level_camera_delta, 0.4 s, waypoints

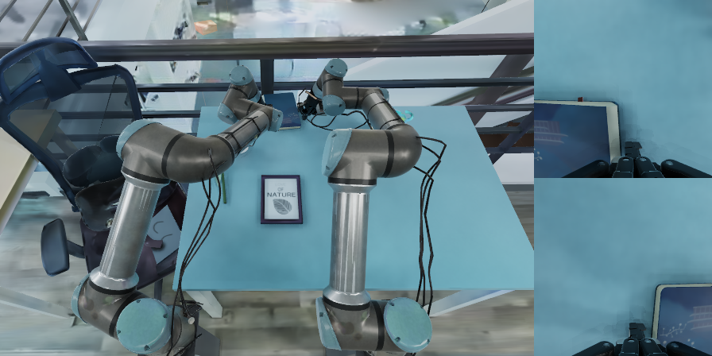R 161 994 952, -27 95 16, -96 -24 -17, 0. L -23 989 930, 23 95 23, -97 25 -7, 1. Camera 1012, 0 84 54, 100 0 0

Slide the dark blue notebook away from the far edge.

R487498499499501500499 L514500501499501500499
